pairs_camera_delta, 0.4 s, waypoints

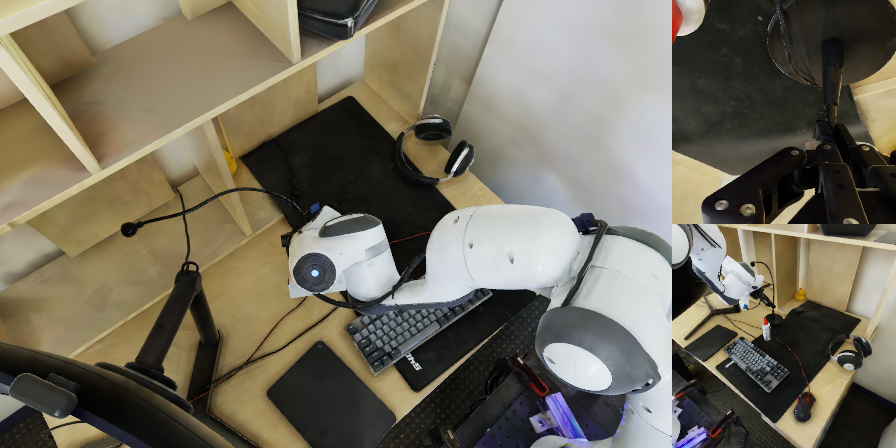R -62 16 1070, -8 -18 98, -99 13 -5, 8. Camera 1101, 1 -46 -89

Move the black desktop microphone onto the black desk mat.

position x=+50 y=-49 z=-3 rotation rx=+1.0 ry=-1.0 rz=-1.2 grip=-8
